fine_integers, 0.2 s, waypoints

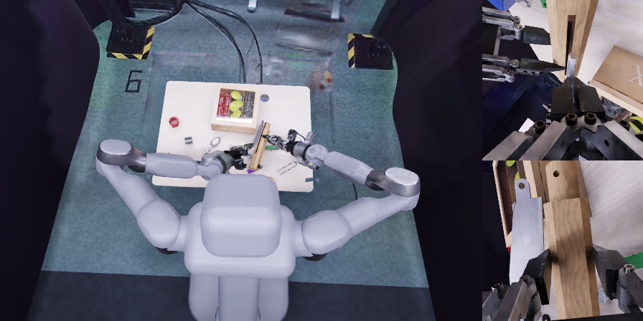R 488 -102 89, 46 71 -54, -13 -55 -83, 40. L 437 -36 136, 59 -57 -57, 22 80 -56, 4. Camera -40 0 1374, 30 1 -95, 4 -100 0
48840,-10163,8947,-21329,4182,-4473,3984,43729,-3568,13551,126,23123,-8266,378

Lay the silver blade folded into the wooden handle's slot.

48861,-10164,8945,-21328,4171,-4477,0,43729,-3678,13324,126,23129,-8256,0
